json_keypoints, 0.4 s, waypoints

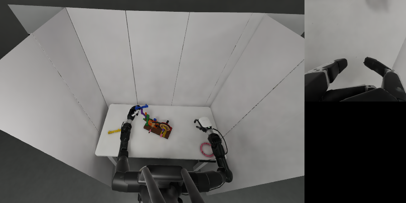R 465 -348 197, 35 20 -91, 86 32 40, 27, tips -8 126 177, -6 174 177, -9 119 109, -35 125 113, -59 129 105. L 619 166 235, 23 -84 50, 96 26 0, 17, tips 7 131 179, 7 170 177, 12 121 112, 39 124 115, 64 129 106. Camera -107 55 1200, 64 -1 -77, 1 -100 1
{"right": {"points": [422.6, -372.2, 306.7, 444.9, -355.7, 187.6, 484.9, -340.8, 206.3], "thumb": [-8.1, 125.8, 176.6], "index": [-6.2, 174.3, 177.1], "middle": [-8.9, 118.8, 108.6], "ring": [-34.6, 125.1, 113.1], "little": [-58.7, 128.8, 105.4]}, "left": {"points": [591.1, 266.9, 175.9, 636.5, 171.3, 235.2, 601.2, 161.6, 235.3], "thumb": [6.8, 130.6, 178.6], "index": [7.1, 170.1, 177.2], "middle": [11.8, 121.4, 112.0], "ring": [38.9, 124.4, 115.2], "little": [64.0, 129.1, 105.8]}}

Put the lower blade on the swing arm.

{"right": {"points": [422.8, -372.0, 306.7, 442.6, -356.5, 186.6, 487.2, -339.9, 207.3], "thumb": [-8.1, 126.0, 176.6], "index": [-6.2, 174.2, 177.1], "middle": [-8.9, 118.8, 108.4], "ring": [-34.5, 125.1, 112.9]}, "left": {"points": [589.7, 267.3, 169.8, 628.4, 169.8, 228.8, 609.2, 164.3, 229.0], "thumb": [6.9, 130.0, 178.8], "index": [7.1, 170.0, 177.2]}}
